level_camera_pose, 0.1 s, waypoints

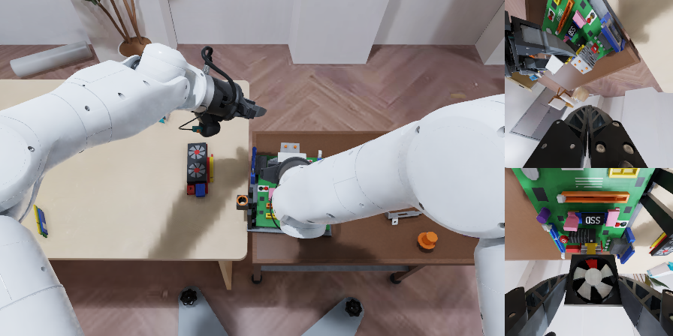R 91 671 418, 4 70 71, -100 0 5, 64. L 17 579 500, 70 65 28, -60 34 72, 0. Camera 814, 0 86 51, 100 0 0
R523668354504570571400500505064 L504645375570565528440534572000

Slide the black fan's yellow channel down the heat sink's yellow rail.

R522668354504570571400500506023
